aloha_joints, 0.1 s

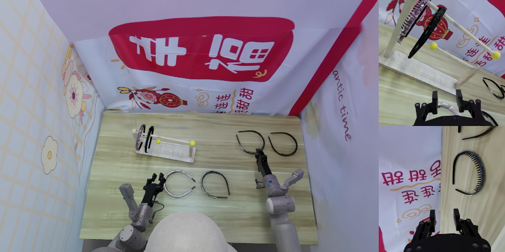R joints -22 24 5 -118 116 2 -32, 455 -275 132, 89 14 -44, -44 -6 -90, 31. L joints 40 30 20 -123 -48 -11 14, 345 150 126, 94 -23 -25, -5 -82 57, 30. Camera 60 4 1258, 42 2 -91, 3 -100 0
[0.690, 0.522, 0.346, -2.153, -0.836, -0.183, 0.243, 0.43, -0.382, 0.424, 0.087, -2.052, 2.016, 0.027, -0.550, 0.43]

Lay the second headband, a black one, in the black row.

[0.641, 0.567, 0.329, -2.109, -0.667, -0.209, 0.258, 0.44, -0.382, 0.424, 0.087, -2.052, 2.016, 0.027, -0.550, 0.43]
